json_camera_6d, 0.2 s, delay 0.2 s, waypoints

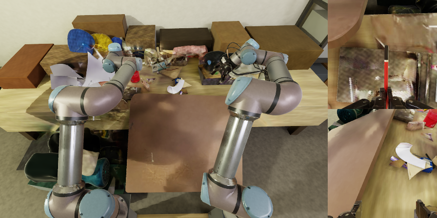R 349 -207 1136, -53 54 66, -23 -84 50, 88. L -294 -182 1229, 2 63 78, -100 -1 3, 5. Camera 922, -2 -63 -78
{"right": {"position": [0.349, -0.207, 1.136], "rotation": [-0.816, -0.111, -0.567, -0.232, -0.836, 0.498], "gripper": 0.088}, "left": {"position": [-0.294, -0.182, 1.229], "rotation": [-0.024, 0.780, -0.625, -1.000, -0.008, 0.029], "gripper": 0.005}}

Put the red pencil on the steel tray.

{"right": {"position": [0.349, -0.207, 1.137], "rotation": [-0.816, -0.107, -0.568, -0.235, -0.836, 0.495], "gripper": 0.088}, "left": {"position": [-0.313, -0.174, 1.225], "rotation": [-0.086, 0.778, -0.622, -0.996, -0.056, 0.068], "gripper": 0.000}}
